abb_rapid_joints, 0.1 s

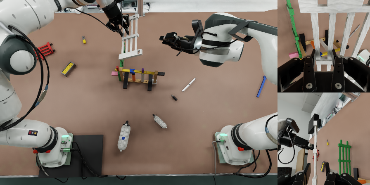R joints 20 -13 24 -137 127 162 -56, 446 -99 365, 50 76 -42, 1 -49 -87, 34. L joints -7 33 -28 -79 -15 104 -20, 549 104 294, -32 -41 -86, -5 -89 44, 37. Camera -85 30 1055, 34 0 -94, -1 -100 0
T_ROB_R: MoveAbsJ [20.1,-12.6,23.8,-136.5,127.4,162.0,-55.8], vmax, fine, tool0;
T_ROB_R: g_MoveTo 34.4;
T_ROB_L: MoveAbsJ [-6.8,33.1,-28.5,-79.0,-15.5,104.4,-20.0], vmax, fine, tool0;
T_ROB_L: g_MoveTo 36.9;

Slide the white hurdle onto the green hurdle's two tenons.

T_ROB_R: g_MoveTo 34.5;
T_ROB_L: MoveAbsJ [-8.6,34.4,-30.1,-78.2,-18.9,106.6,-23.2], vmax, fine, tool0;
T_ROB_L: g_MoveTo 0.0;
